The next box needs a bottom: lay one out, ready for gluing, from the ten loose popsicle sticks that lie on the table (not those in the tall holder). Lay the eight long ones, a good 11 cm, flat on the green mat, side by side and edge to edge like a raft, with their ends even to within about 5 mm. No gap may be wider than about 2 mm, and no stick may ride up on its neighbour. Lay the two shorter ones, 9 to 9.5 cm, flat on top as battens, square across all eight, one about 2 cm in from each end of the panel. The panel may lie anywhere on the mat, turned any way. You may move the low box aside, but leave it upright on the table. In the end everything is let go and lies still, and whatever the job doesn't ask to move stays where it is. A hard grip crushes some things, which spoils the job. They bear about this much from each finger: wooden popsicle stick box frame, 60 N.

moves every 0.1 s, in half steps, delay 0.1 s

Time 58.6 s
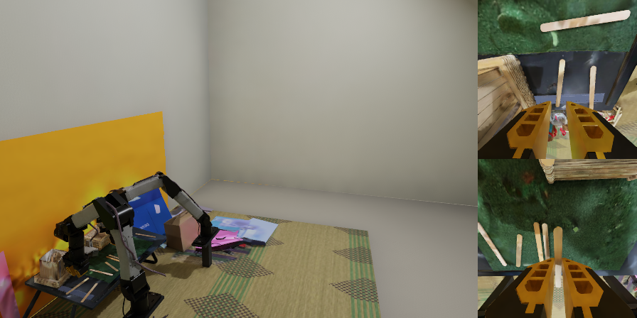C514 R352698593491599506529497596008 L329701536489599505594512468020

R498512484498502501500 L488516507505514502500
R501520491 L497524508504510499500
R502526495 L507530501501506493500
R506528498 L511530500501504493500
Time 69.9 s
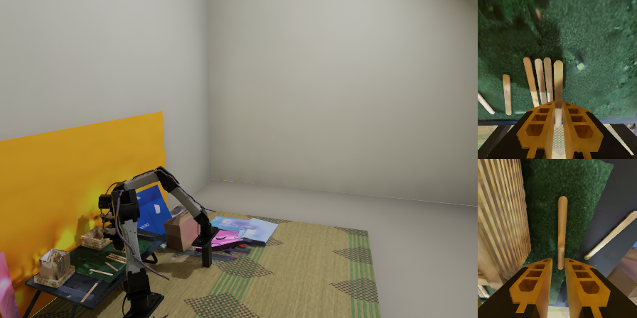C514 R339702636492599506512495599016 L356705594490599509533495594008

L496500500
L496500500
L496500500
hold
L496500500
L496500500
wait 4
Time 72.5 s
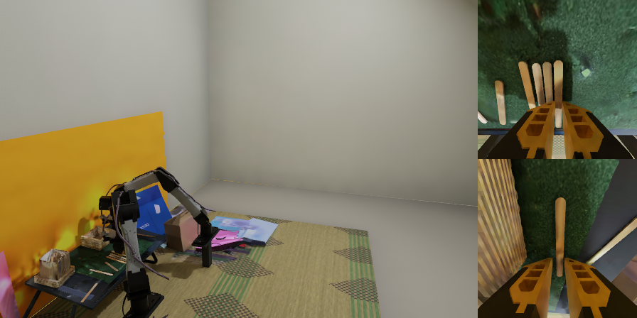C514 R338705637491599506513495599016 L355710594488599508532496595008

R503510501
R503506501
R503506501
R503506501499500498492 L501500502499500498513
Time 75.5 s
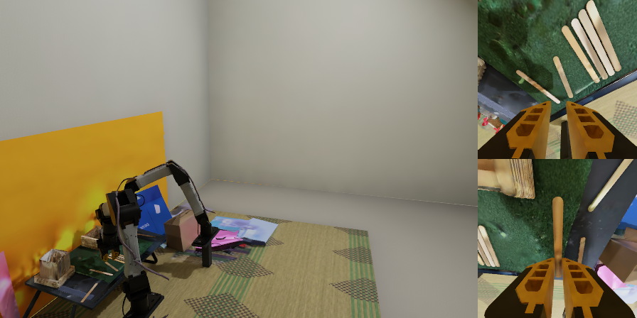C514 R358695630494600505516496599008 L352701565488599507584507553020

R535472443499512513500 L485488435502546506500
R527476438499514513500 L487490434502548506500
R523476439498512512500 L490492437502544506500
R507478432498514512500 L486492439502548506500
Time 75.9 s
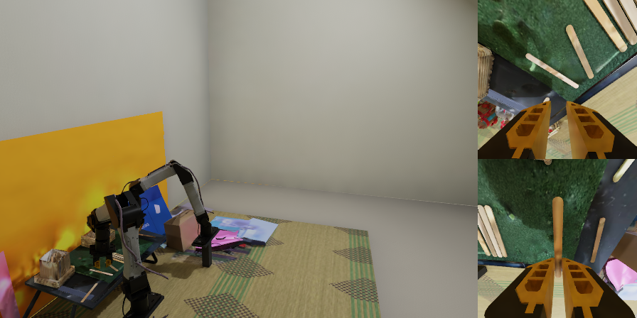C514 R365696621494600505519496598008 L349701552488599506593509537020

R494480425500514511500 L486494439502550506500
R485482426500514511500 L488494442502546506500
R472484421499514509500 L488494444500550506500
R467484418499514509500 L488496442500554506500
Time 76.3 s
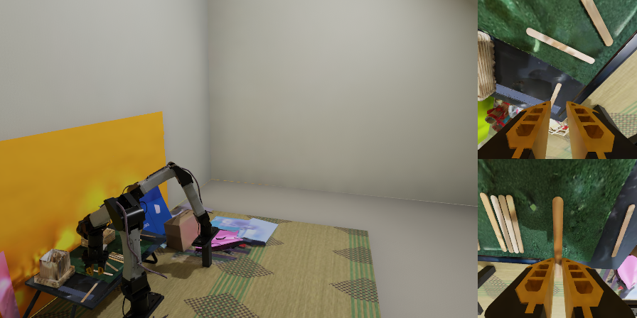C514 R366698609493600505523497597008 L347702541488599505598510519020

R469480428500512511500 L490496452502546506500
R468480431500510511500 L491496456502544506500
R466478436500510511500 L491496463505542507500
R465478445498508512500 L494496470505534507500
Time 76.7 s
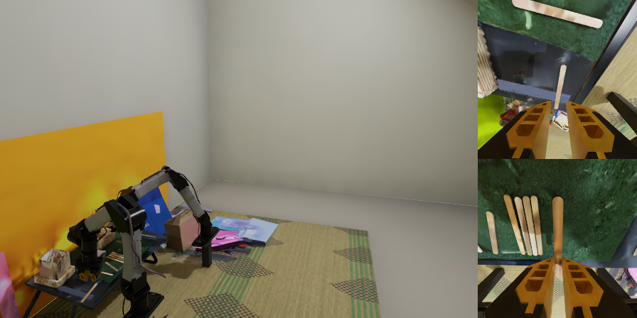C514 R363699599494600505527497596008 L344703531489599505599511500020

R480494465499506509500 L497508488506526504500
R489502483501504508500 L500518500505516502500
R492508490503504507500 L501522504506510498500
R495510493502502506500 L503526503505506496500
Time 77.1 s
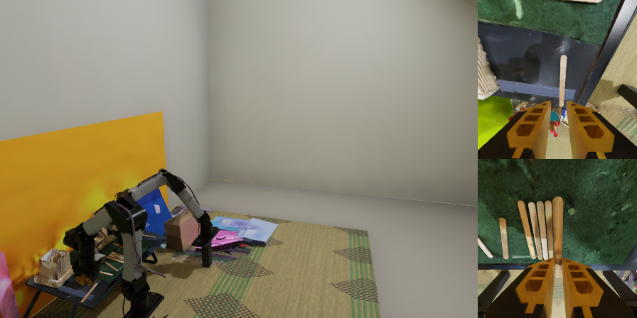C514 R360701595493600504529498596008 L343705528487599506598513489020

R501516497 L503524503505504496500
R502514499 L505522502505502496500
R501512497 L505520502505502496500
R502512499505500502500 L505520502505502496500
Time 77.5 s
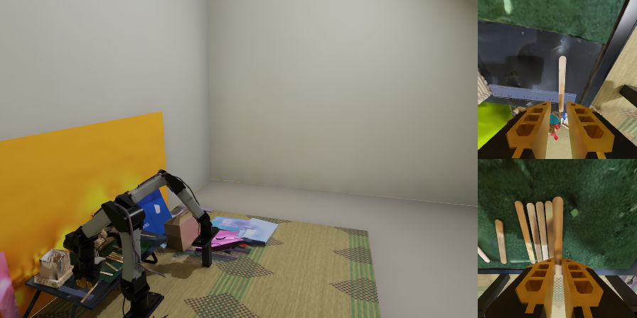C514 R360704595493600504530498596008 L343709528489599505599512488020

R500512500 L505518502505502496500
R499508498 L505514502506502498500
L505508502506502498500
R497494497 L503504503506502498500
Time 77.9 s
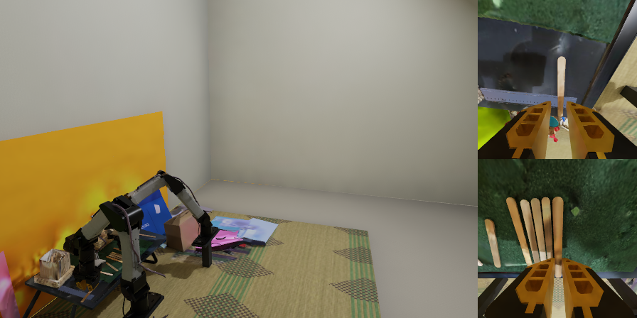C514 R360706595494600505530497595008 L343711528489599505599511488020

R497494497504500505500 L503502503506502498500
R497494497504500505500 L503502503506502498500
R497494497 L503500503506502498500
R497494497504500505500 L503500503506502498500
R497494497504500505500 L501500504506502500500
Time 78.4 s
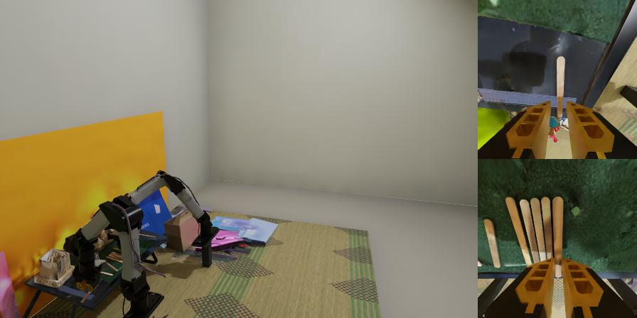C514 R360707595494600505530497595008 L343711528490599505599511488020

R499494496 L501500504506502500500
R498494494 L503500503506502498500
R498494494 L503502503506502498500
R499494496 L501500504506502498500
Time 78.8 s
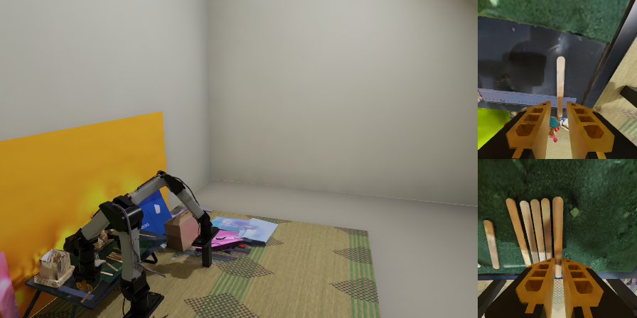C514 R360706595493599507529496595008 L343711528490599505599511488020

R499494496 L503500503506502498500
R499494496 L501500504506502500500
R499494496 L501500504506502500500
R499494496 L501500504506502500500
R498494494 L501500504506502500500
R499494496 L501500504506502500500
R499494496 L503500503
R497494497 L503498503
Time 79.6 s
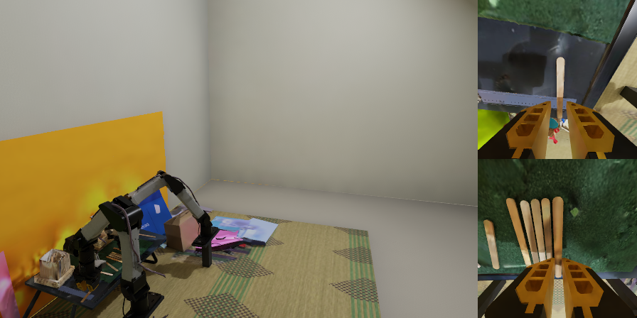C514 R360706595492599507530495595008 L343712528490599506599510487020

R497494497
R497494497 L498496501
R499494496 L498496501
R497494497 L498496501
R497494497 L498496501
R497494497 L498496501
R497502497 L498504501
R497508497 L498510501
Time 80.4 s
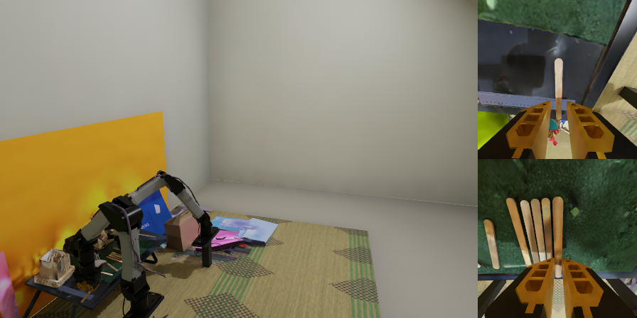C514 R360706595492599507530495595008 L344712528491599507599510487020

R497514499 L500514500
R498520501 L502518499
R501526504 L502522499
R507530506 L504524499
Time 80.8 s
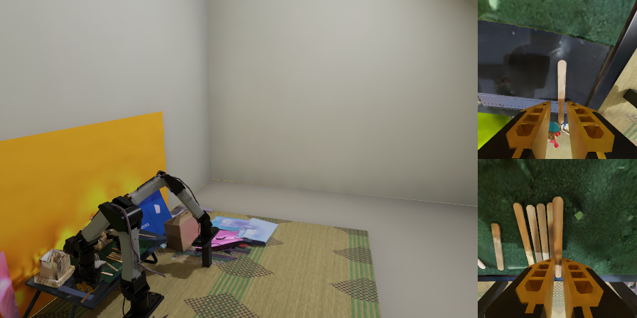C514 R359707594490599506530498595008 L343714529489599508598512487020

R509524507 L506516498
R507518508 L506510498
R507514506 L504506499
R507514506 L504506499
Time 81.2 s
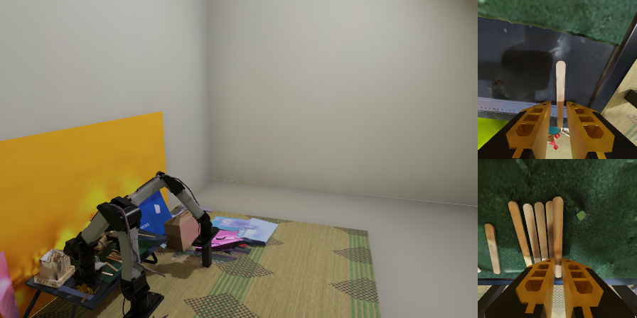C514 R359709594490599506530497595008 L343715529489599508598512487020

R507514506 L504506499
R507512506 L504506499
R507514506 L504506499
R507510506 L504506499
R504508505 L502506499
R504508505 L502504499
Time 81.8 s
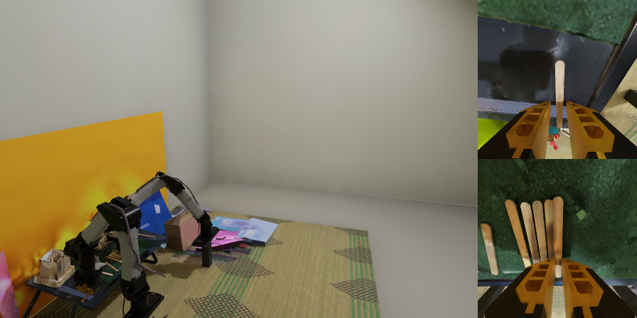C514 R359709594491599506530497595008 L343716529489599508598511487020

R504508505 L502504499
R504508505 L502504499
R504508505 L502504499
R504508505 L502504499
R504506505 L502504499
R503504503 L502504499
R501504504 L502504499
R501504504 L502504499
R501504504 L502504499
R501504504 L502504499
R501504504 L502504499
R501504502 L502504499
L502504499
L502504499
L502504499
L502504499
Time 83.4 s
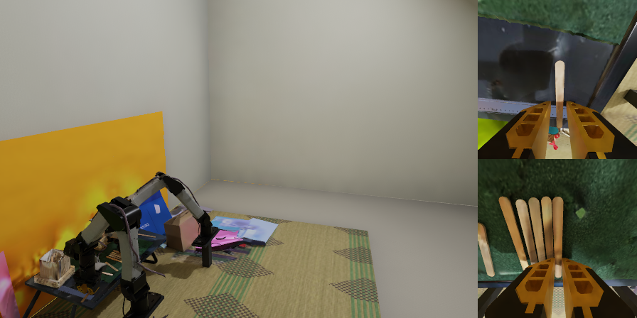C514 R360710595492599507530496595008 L343716529489599508598511487020

R501500502500502500513 L502504499499500498487
R501500502500502500513 L502504499499500498487
R501500502500500500507 L502504499499500498495
L502504499
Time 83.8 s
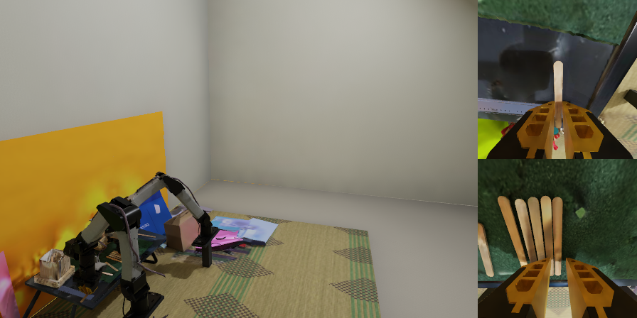C514 R360710595492599507530496595020 L343716529490599508598511487008

L502504499
L502504499
R494472496496500506500 L495488504502500506500
R489444489494500513500 L490472508504500511500
R482428481491500515500 L475444512507500517500
R474410474487500516500 L459418516507500523500
R485396489487498512500 L476404505504500516500
R499392509490496506500 L496400491499500509500
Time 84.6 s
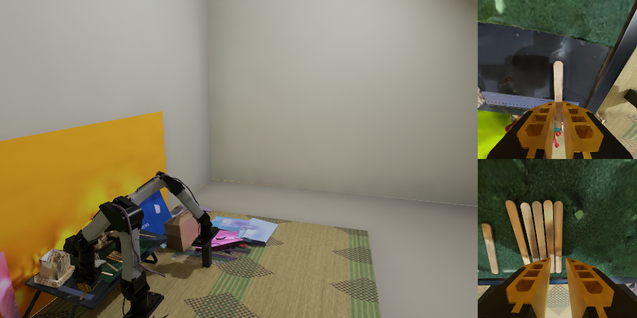C514 R359707595491599507530496595020 L342711529487599509598514487008

R511420528493494503500 L505406507502484506500
R508446531491492506500 L499414529506468509500
R511464543493492505500 L492442551507452508500
R515474548494490502500 L497466562508444503500
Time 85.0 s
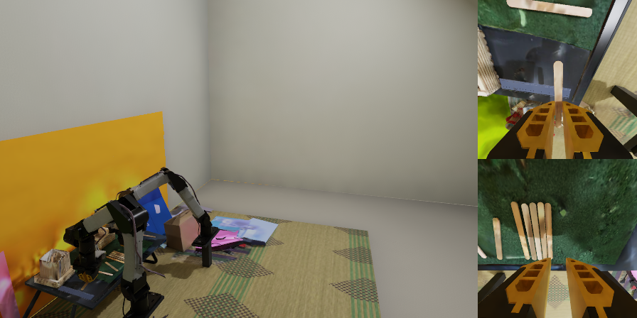C514 R362700599492599507528495596020 L345701530489599508599511494008

R511470549493490503500 L502476570507438501500
R510466552491488506500 L505480578507436501500
R510464552491488506500 L504476585508436503500
R512468551493488505500 L505472587508436503500
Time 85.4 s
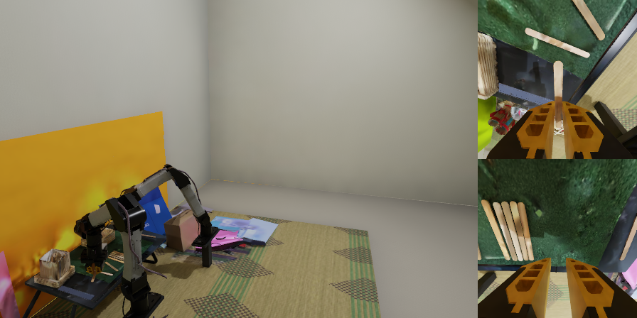C514 R364700609492599508525495597020 L348700542490599508598508519008

R507470534493490505500 L499474567506448504500
R509474533493488503500 L502474568506450504500
R508474536493488505500 L502474575506450504500
R508474536491490506500 L502474575507454506500
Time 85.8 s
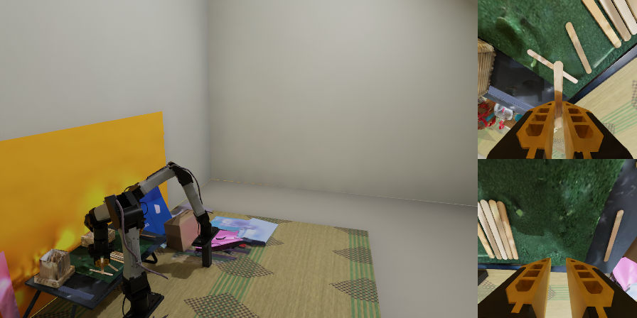C514 R366699617492599508521494598020 L350699553490599508591505541008

R508472536491490506500 L503476578507454506500
R508472536493490505500 L505476582507452506500
R509474533493490505500 L504476580507456506500
R507476534491490506500 L506476579507454506500
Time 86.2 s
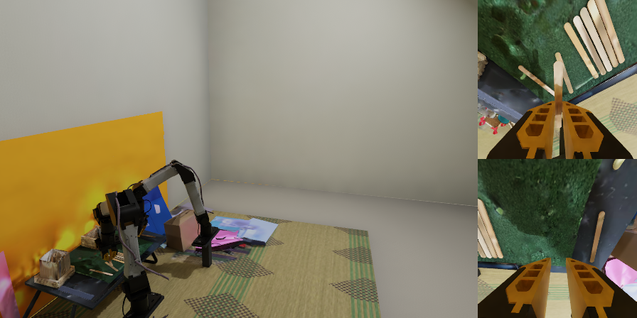C514 R367699624492599508519494598020 L353698566490599508581503558008

R508476536491490506500 L506474584509452505500
R506478532493490505500 L505476578507456506500
R506478530493490505500 L507478581509454505500
R506478532494488507500 L508478583507450506500
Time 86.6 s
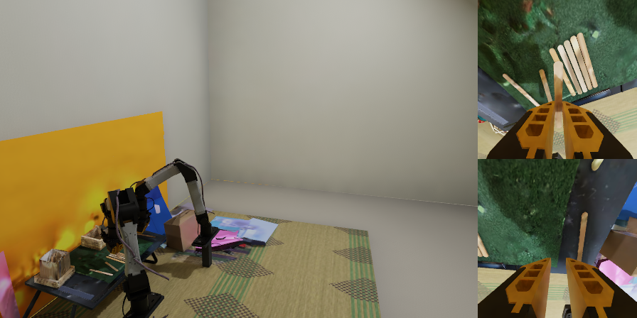C514 R369699631493599507516494598020 L355698579490599509569500573008

R506478526494490507500 L505478571507458506500
R506478526494490507500 L507480571509454505500
R505480528494490507500 L506478575509448505500
R506482532493492505500 L508480579509448505500
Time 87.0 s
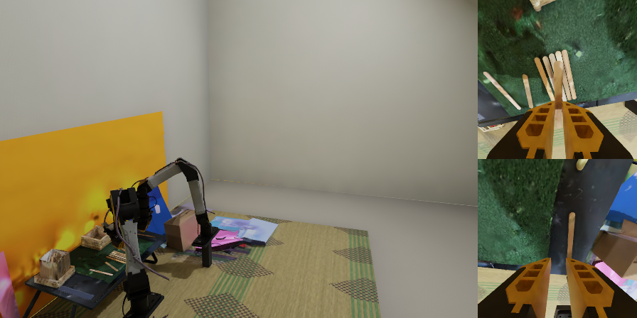C514 R370699637492599507513494599020 L357698590490599508552498585008

R505482528493492505500 L508482574509452505500
R501480513492492507500 L504482548505466507500
R498494501494492507500 L497496525503478507500
R496506495493494505500 L494506511501488508500
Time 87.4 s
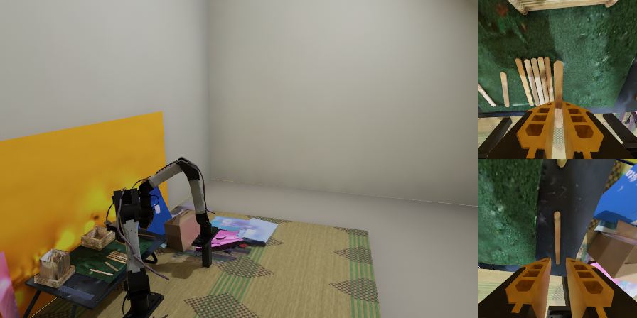C514 R371699642492599508511493599020 L359699600490599509535495594008

R499514496494498502500 L493514505500494506500
R500516496 L496520500498496505500
R501516497 L498522494495498504500
R501516497497500497500 L499518496495498504500
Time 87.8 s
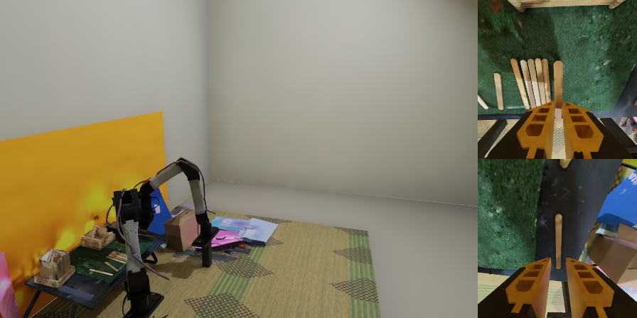C514 R370702642490599508510493599020 L358701601490599510532494595008

R500516496 L499516496
R500516496 L499514496
R500516496 L499516496497500503500
R501512497 L497510497
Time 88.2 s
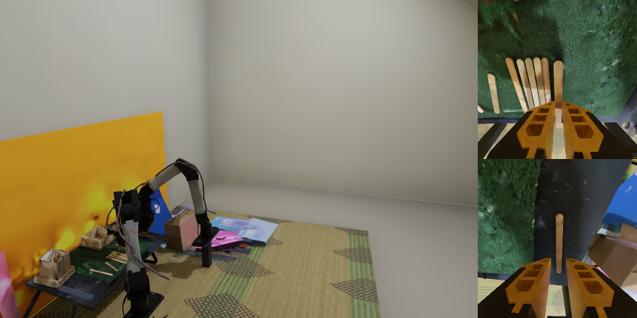C514 R370705642491599508510493599020 L359704601490599509532495595008

R501506497 L497504499
hold
hold
R499498496
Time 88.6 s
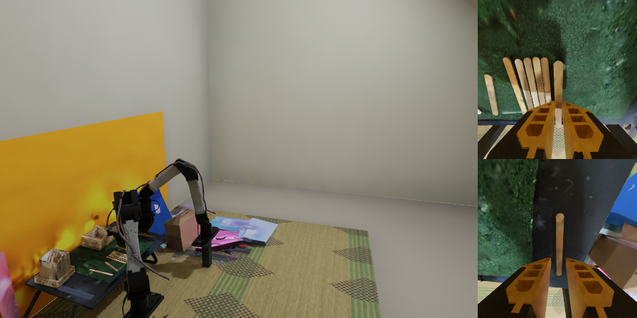C514 R371706642491599508510493599020 L359705600490599508532495595008

hold
hold
hold
hold
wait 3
